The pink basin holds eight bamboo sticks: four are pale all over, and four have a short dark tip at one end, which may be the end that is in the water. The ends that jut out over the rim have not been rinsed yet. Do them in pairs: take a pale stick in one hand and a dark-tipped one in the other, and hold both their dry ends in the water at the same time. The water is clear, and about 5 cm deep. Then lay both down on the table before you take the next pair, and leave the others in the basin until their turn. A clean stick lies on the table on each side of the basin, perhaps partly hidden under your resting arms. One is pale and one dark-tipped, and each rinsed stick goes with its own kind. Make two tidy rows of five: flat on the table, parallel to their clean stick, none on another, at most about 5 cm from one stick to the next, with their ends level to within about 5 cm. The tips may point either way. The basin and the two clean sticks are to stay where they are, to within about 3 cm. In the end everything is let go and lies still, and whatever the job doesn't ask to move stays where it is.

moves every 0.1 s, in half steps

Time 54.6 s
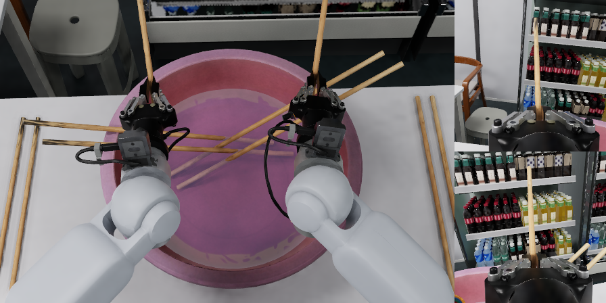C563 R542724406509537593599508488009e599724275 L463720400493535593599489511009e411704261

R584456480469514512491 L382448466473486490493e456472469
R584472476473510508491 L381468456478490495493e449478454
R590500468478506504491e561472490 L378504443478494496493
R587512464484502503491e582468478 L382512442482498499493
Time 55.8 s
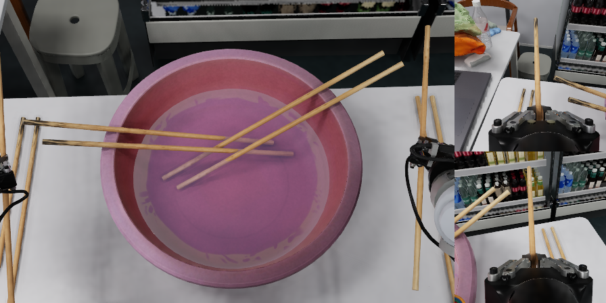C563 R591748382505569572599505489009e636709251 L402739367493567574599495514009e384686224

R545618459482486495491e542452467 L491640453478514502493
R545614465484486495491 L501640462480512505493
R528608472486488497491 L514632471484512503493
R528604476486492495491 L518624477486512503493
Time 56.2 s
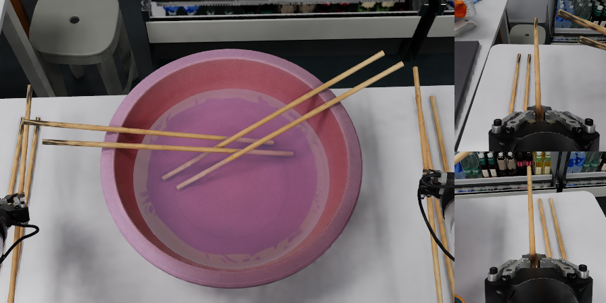C563 R598769376501576565600501498009e642704247 L403765361498575566600499505009e385690224

R517588483490494497491e502490504 L509606483490508503493
R509576487492496499491e501490510 L507594488492504501493
R509556493494496498491 L503576490494502500493
R506544498 L500560494
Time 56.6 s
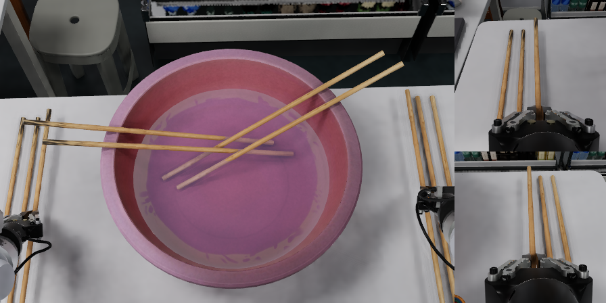C563 R600783374499579562600500501009e641703248 L405781359499578563600500502009e387694227

R500530500 L498540494e503500512
R498524496 L500528494e501494512
R498514498e501488508 L500514496
R498508498e503486508 L500506498
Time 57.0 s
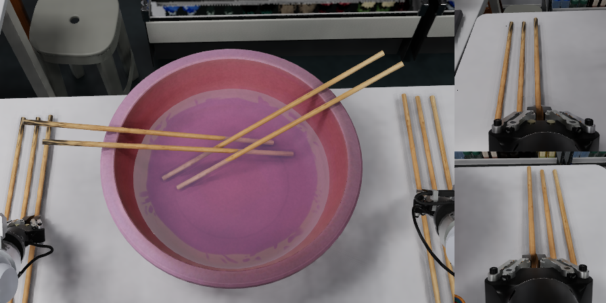C563 R599786374499579561600500502009e641703249 L404786359499578562600500502009e388694229

hold
hold
hold
hold
hold
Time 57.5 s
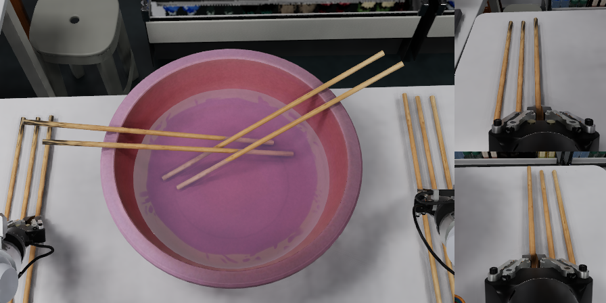C563 R600786374499579561600500502009e641703249 L404786359499578562600500502009e388694229

R500502498500500500517 L500500500498500500519
R500500500500500500517 L500500500498500500519
R500488496500498500514 L500486496500502502515
R498476494500496500505 L501474490500504502500
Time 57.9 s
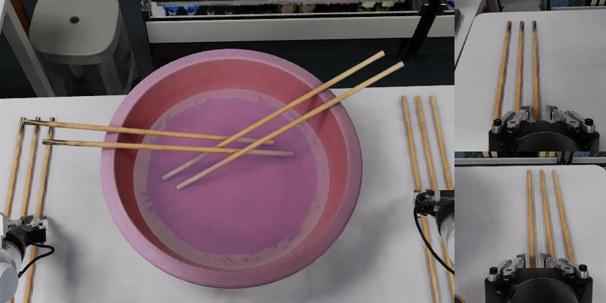C563 R600785373499579561600500502024e642701248 L405785358500579562600500501026e387693229

R488452495502484494500e518460497 L509448493502512506500
R476434498505474490500e520450497 L520430497503518510500
R466422504507464486506 L540416505505526514506
R453420507509458485506 L552412508505534518506
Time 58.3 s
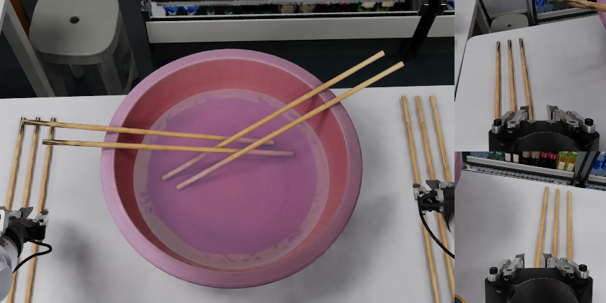C563 R595772373492577563597491523028e645693248 L410771358503577563599509485029e385688226

R447418512509454483505 L557414514507538521500
R443420514509450483500 L559416516507538521500e495464510
R441424516509450483500e500452522 L561424516505538520500e497464516
R445430516509452481500e496450528 L559426518506538522500
